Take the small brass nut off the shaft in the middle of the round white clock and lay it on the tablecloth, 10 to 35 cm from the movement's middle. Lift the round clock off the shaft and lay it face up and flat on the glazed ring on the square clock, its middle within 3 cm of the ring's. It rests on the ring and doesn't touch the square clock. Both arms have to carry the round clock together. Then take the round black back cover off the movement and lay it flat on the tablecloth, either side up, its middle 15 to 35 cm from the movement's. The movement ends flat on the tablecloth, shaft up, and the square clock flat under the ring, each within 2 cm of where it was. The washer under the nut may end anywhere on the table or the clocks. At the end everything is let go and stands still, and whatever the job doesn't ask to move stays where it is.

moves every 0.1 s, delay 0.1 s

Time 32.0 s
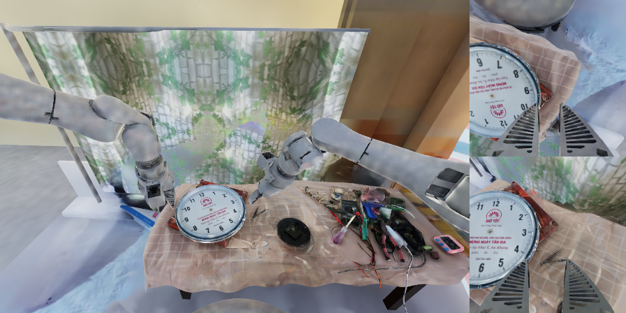C533 R525641390481591537589500546069e599567301 L438634367496599517406502465039e403498299 E500533

R555527471499493499500 L501500498
R552533468499493499500
R550533469499493500500
R541527475499495500500
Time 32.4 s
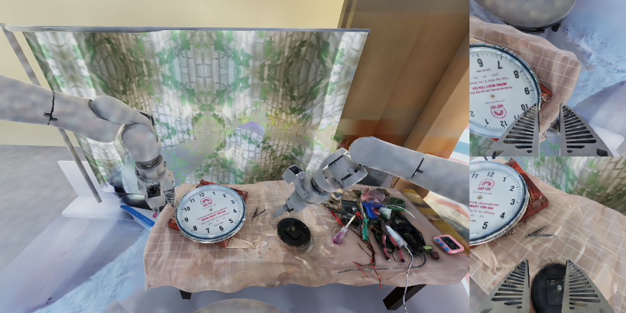C533 R546650380477591536583499556069e615565286 L438635366496599516406502465039e402499298 E500533

R534524478498496500500
R518513488
R506505495
R499501498
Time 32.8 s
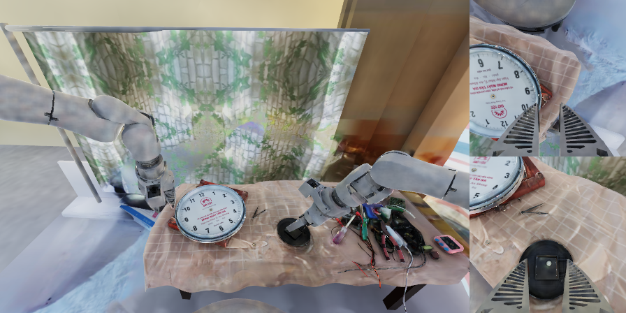C533 R557657374476591533580499560069e622563277 L438634366496599516406502465039e402499298 E500533

R498501498
R499501499
R499501499
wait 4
R501509498
R501518497
R503522496
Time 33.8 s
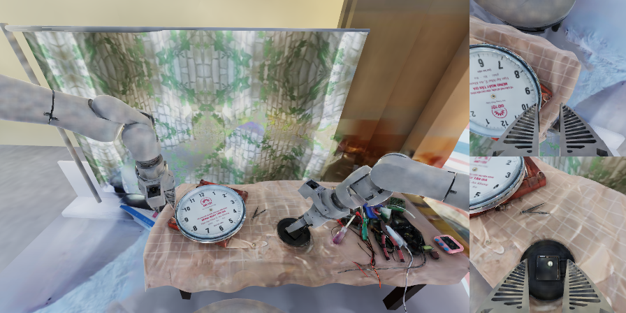C533 R557660373475591533580499560069e622564276 L438634366496599516406502465039e402499298 E500533

R502521498499499499500
R501516499
R499511500
R500506500
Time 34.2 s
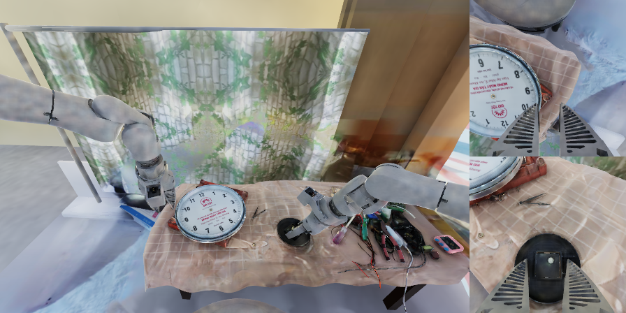C533 R557666372476591533579499561069e621566276 L438634366496599516406502465039e402499298 E500533

R501503500
R501502500
R501502500
R502502500
R502501500
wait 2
R501500500500500500481
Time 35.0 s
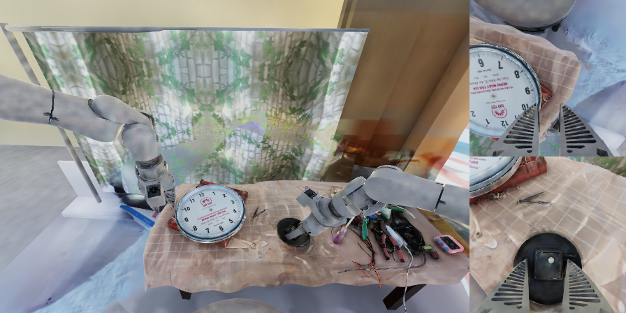C533 R557667372476591533579499561069e621566276 L438634366496599516406502465039e402499298 E500533

R501500500500500500481
R500500500500500500492
hold
hold
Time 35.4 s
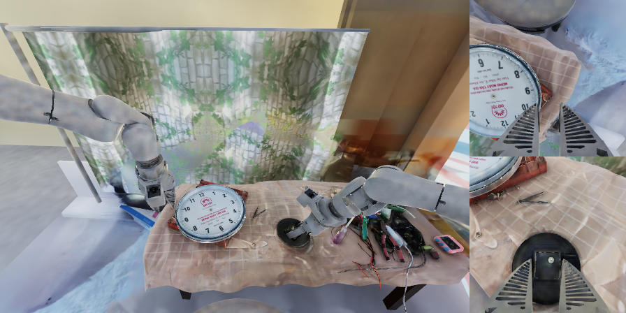C533 R557667372475591532579499561053e621566276 L438634366496599516406502465039e402499298 E500533

hold
R501499500
R501497500
R501495500
R500492500
R498489501
R498486503
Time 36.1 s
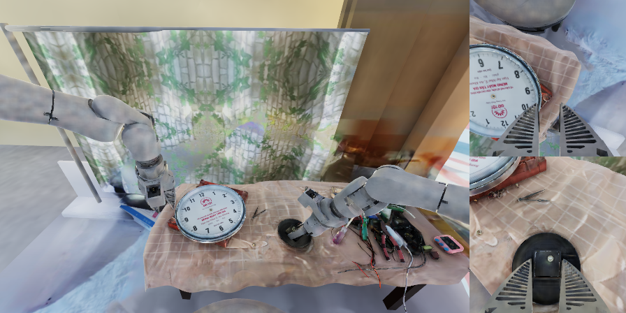C533 R558667371476592532579500561053e621566275 L438634366496599516406502465039e402499298 E500533

R498483504
R499481503
R499478503
R499476504
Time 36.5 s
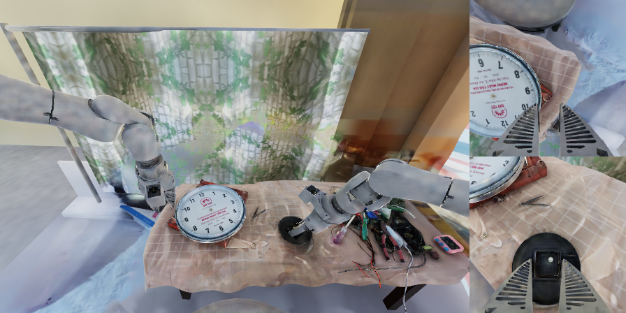C533 R558661371476592532579500561053e622564276 L438634366496599516406502465039e402499298 E500533

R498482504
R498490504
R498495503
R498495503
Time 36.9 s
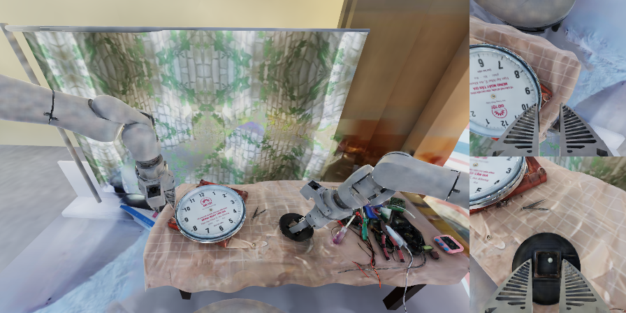C533 R558658371476592532579500561053e623562276 L438634366496599516406502465039e402499298 E500533

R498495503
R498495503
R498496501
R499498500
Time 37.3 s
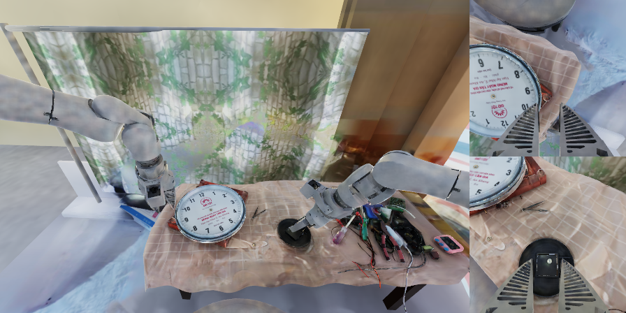C533 R557657372476591532579499561050e623562276 L438634366496599516406502465039e402499298 E500533

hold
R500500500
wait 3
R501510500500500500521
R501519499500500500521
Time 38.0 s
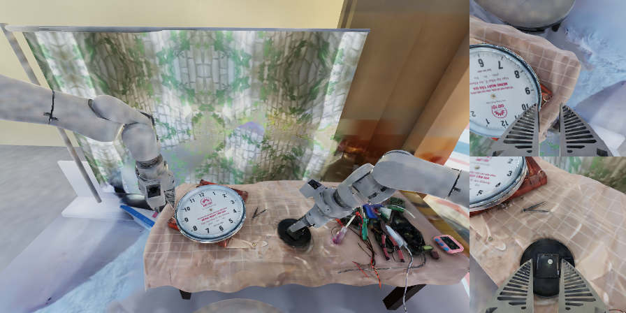C533 R557656372476591533579499561054e623562276 L438634366496599516406502465039e402499298 E500533

R501526496499501500512
R500527495
R501522497
R501517496
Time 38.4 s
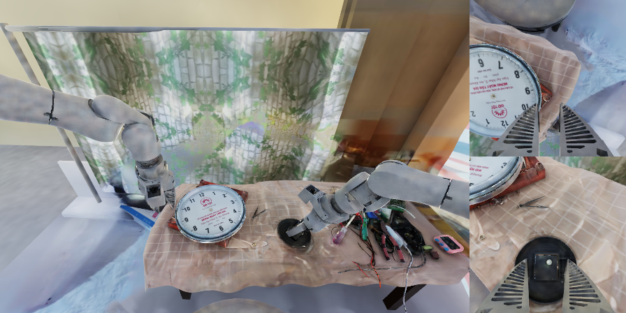C533 R557664373476591533580499561070e622565276 L438634366496599516406502465039e402499298 E500533

R501511496
R501508496
R501506497
R500505497
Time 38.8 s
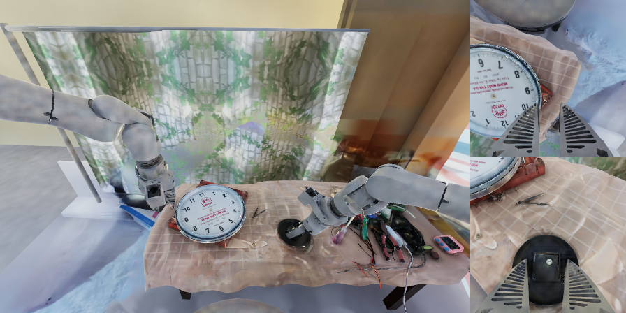C533 R557666373476591533580499561070e621566275 L438634366496599516406502465039e402499298 E500533

R500505496
R501505496
R501504498
R501502499
hold
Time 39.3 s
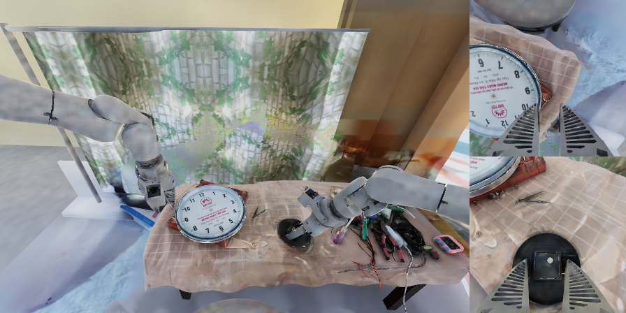C533 R557667372476591533580500561070e621566275 L438634366496599516406502465039e402499298 E500533

hold
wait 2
R500500500500500500480
R500500500500500500480
R500500500500500500491
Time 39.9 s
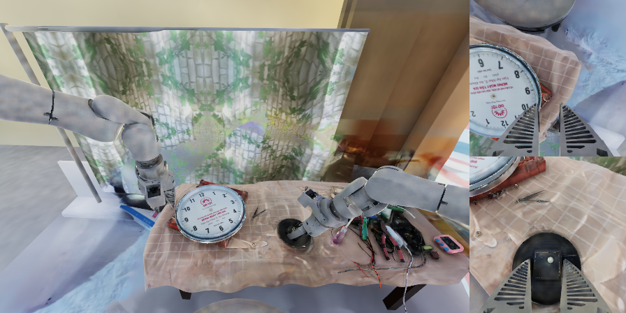C533 R557667372476591532580500561056e621566275 L438634366496599516406502465039e402499298 E500533

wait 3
R500499499500500500507
R500497499
R500495499
R499492500
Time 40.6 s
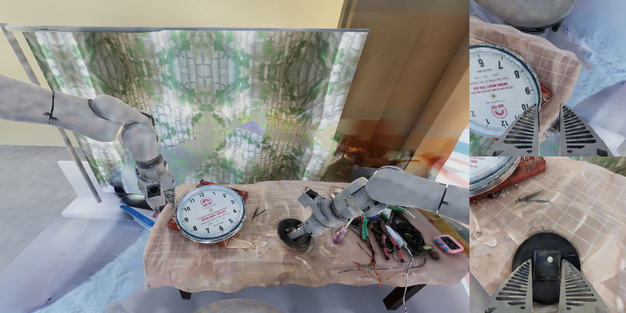C533 R558667371476591532580499561053e622566275 L438634366496599516406502465039e402499298 E500533

R499489501
R499486504
R500484504
R500481504
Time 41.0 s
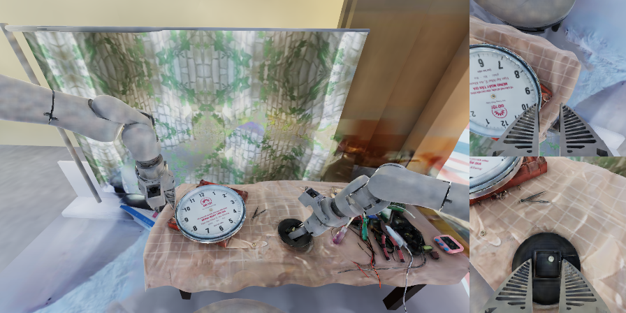C533 R557664370476592532580500561053e622565275 L438634366496599516406502465039e402499298 E500533

R500478504
R500476504
R500483504
R500491504
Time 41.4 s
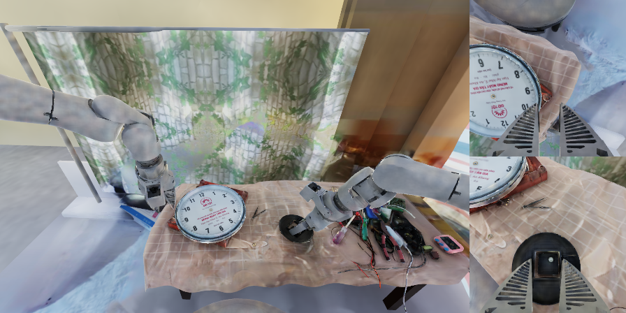C533 R558658370476592532580500561053e623562275 L438634366496599516406502465039e402499298 E500533

R500495504
R500495504
R500497502
hold
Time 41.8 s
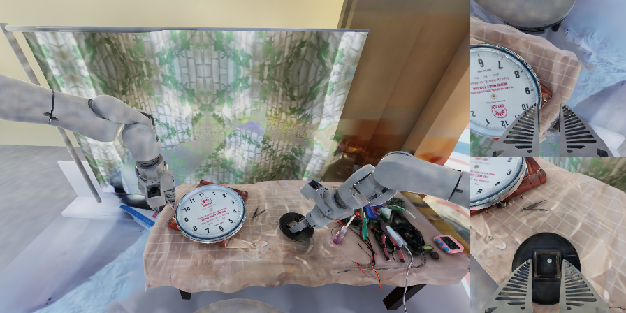C533 R558657371476592532580499561054e623562276 L438634366496599516406502465039e402499298 E500533

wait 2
R504499515
R509500529
R516501546
R519501555500502500500
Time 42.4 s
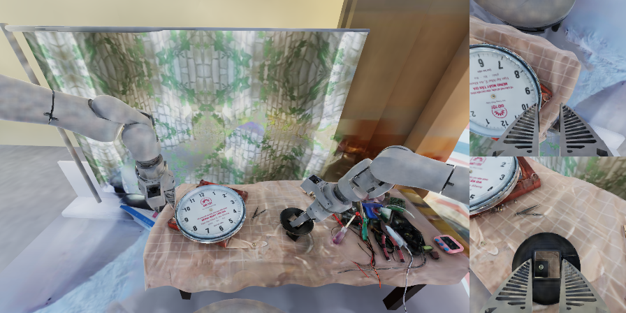C533 R560656379475591532579500561054e620562280 L438634366496599516406502465039e402499298 E500533

R519499560
R517498561
R514503556501501500500
R511508550e463506531
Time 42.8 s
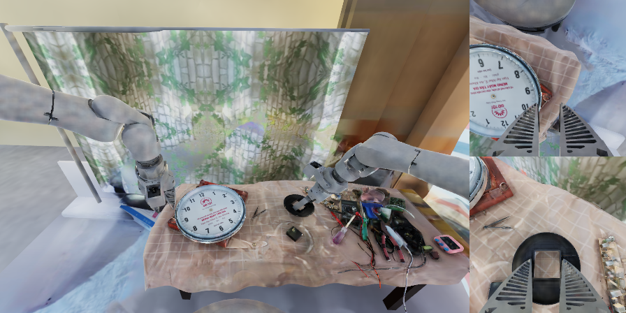C533 R569658401476592532581500559054e610563293 L438634366496599516406502465039e402499298 E500533

R505518529e471511518
R498526511
R499526500
R501522496
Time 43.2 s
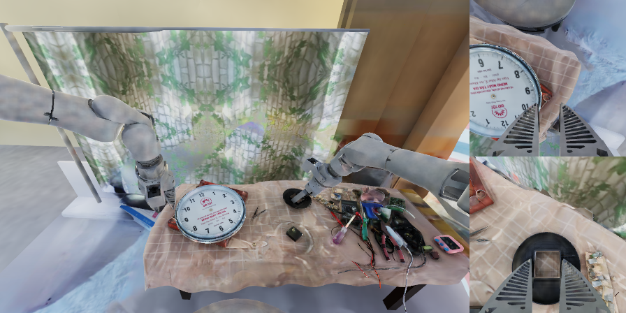C533 R571663413476591534581500558054e600566301 L438634366496599516406502465039e402499298 E500533

R502513496
R502509496
R502506497
R503506497
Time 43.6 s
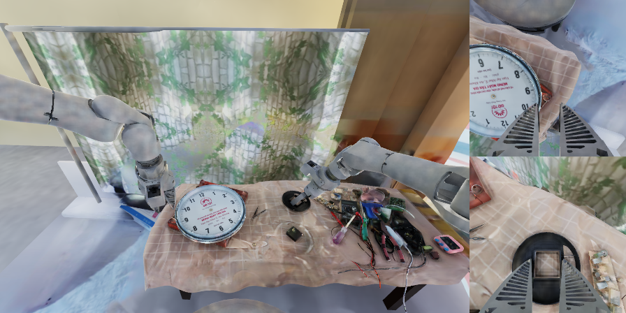C533 R571666413476591534581500558054e599567301 L438634366496599516406502465039e402499298 E500533

R503506497
R503506497
R501504498
R501503499
R501502499
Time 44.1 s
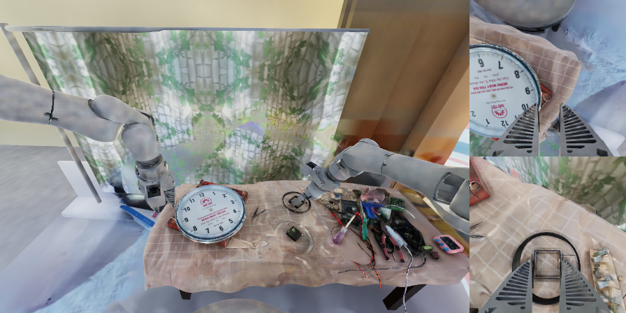C533 R571667412476591533581500558054e599568301 L438634366496599516406502465039e402499298 E500533

hold
hold
hold
R500500500500500500519
R500500500500500500519
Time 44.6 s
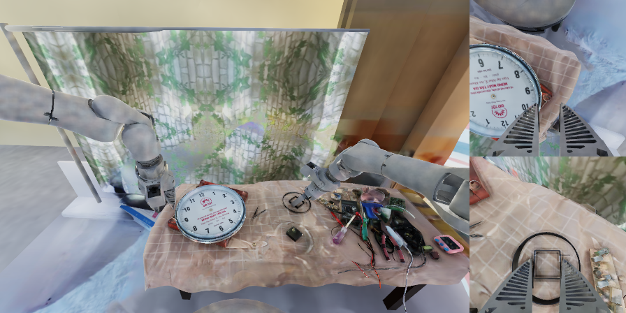C533 R571667412476591533581500558060e599568301 L438634366496599516406502465039e402499298 E500533

R500500500500500500512
hold
hold
hold
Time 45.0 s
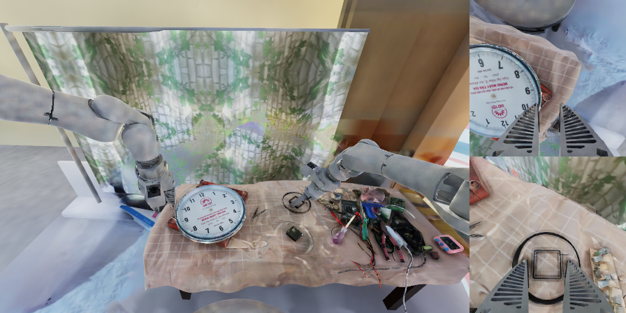C533 R571667412476591533581500558071e599567301 L438634366496599516406502465039e402499298 E500533

hold
R500490500
R500480500
R504462497
R507449495
R514452489
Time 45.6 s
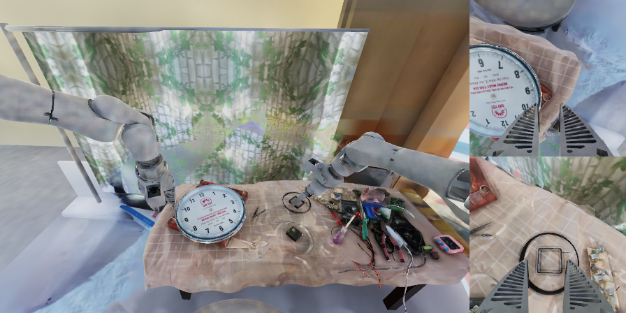C533 R572659409476592532581500559071e603564299 L438634366496599516406502465039e402499298 E500533

R517459485
R512476491
R505488500
R499494502
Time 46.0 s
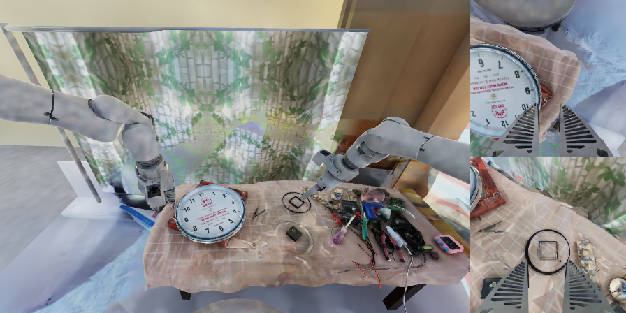C533 R577648404477592532581500559071e612559295 L438634366496599516406502465039e402499298 E500533

R499494503
R499494503
R499496502
R499497501
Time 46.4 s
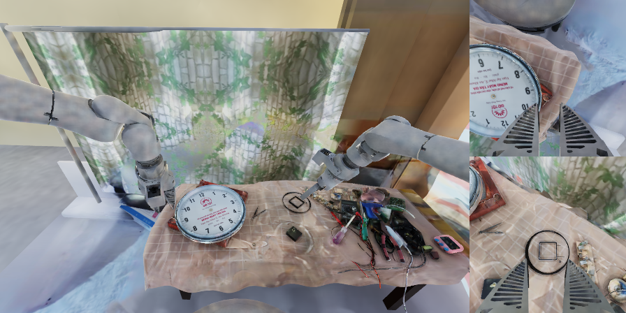C533 R577647404477591533581500559071e612559295 L438634366496599516406502465039e402499298 E500533

hold
hold
hold
hold
